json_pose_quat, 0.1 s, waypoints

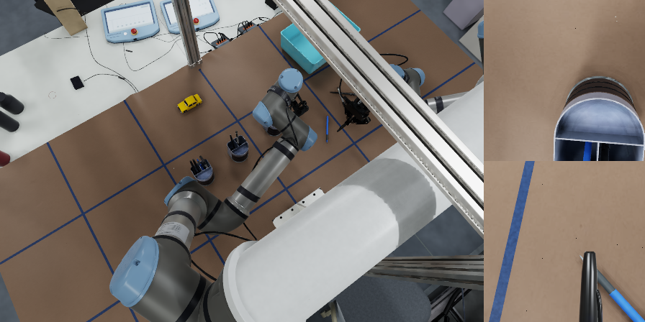R 279 -385 106, -2 26 -97, 99 13 2, 9. L 478 -140 210, 20 -12 -97, 2 99 -12, 36. Camera 61 329 1361, 25 -17 -95, -56 -83 0
{"right": {"position": [0.279, -0.385, 0.106], "rotation": [0.092, -0.651, -0.747, -0.093], "gripper": 0.009}, "left": {"position": [0.478, -0.140, 0.210], "rotation": [0.098, 0.002, 0.993, -0.060], "gripper": 0.036}}

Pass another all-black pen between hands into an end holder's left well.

{"right": {"position": [0.324, -0.355, 0.173], "rotation": [0.140, -0.657, -0.727, -0.141], "gripper": 0.000}, "left": {"position": [0.434, -0.177, 0.261], "rotation": [0.115, -0.015, 0.983, -0.142]}}
